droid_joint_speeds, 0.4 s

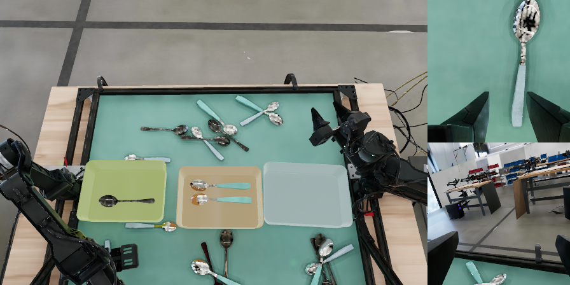R joints -27 7 1 6 38 16, 188 -319 196, 90 43 1, 42 -87 -26, 80. L joints -51 96 63 -59 3 30, -219 293 70, 0 6 -100, -17 98 6, 31. Camera -290 -16 1016, 42 2 -91, 0 -100 -2

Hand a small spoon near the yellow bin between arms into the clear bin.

[0.00, 0.00, 0.00, 0.00, 0.00, 0.00, 0.00, -0.06, -0.07, -0.10, 0.04, 0.04, 0.05, 0.60]
